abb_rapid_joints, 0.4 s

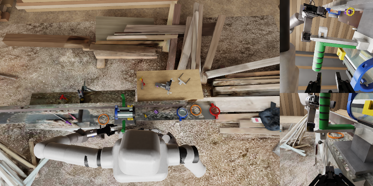R joints -23 27 -35 -84 -3 -39 32, 156 43 38, 23 97 -11, 97 -22 6, 0. L joints -47 77 119 -93 104 61 56, 177 181 172, 17 -99 2, 96 16 -21, 32. Camera 55 -8 1349, 32 0 -95, -3 -100 -1
T_ROB_R: MoveAbsJ [-23.3,26.7,-34.6,-83.6,-2.7,-39.0,32.1], vmax, fine, tool0;
T_ROB_R: g_MoveTo 0.0;
T_ROB_L: MoveAbsJ [-46.8,76.8,119.5,-93.4,104.2,60.9,56.2], vmax, fine, tool0;
T_ROB_L: g_MoveTo 31.8;

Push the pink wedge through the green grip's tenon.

T_ROB_L: MoveAbsJ [-34.6,77.8,115.4,-91.6,72.6,48.7,68.7], vmax, fine, tool0;
T_ROB_L: g_MoveTo 26.1;
